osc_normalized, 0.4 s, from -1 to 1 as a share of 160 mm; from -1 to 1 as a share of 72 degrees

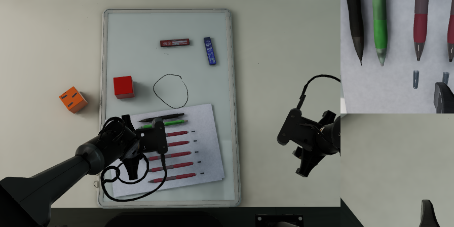R 217 -352 125, 0 -1 -100, 85 -53 1, 39. L 232 70 51, 0 0 -100, -99 -11 0, 16. Camera 164 -17 865, 19 -2 -98, -4 -100 1

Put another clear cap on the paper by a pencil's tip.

[0.000, 0.000, 0.000, 0.000, 0.000, 0.000, 0.19, 0.192, 0.231, 0.163, -0.003, -0.002, 0.078, 0.67]
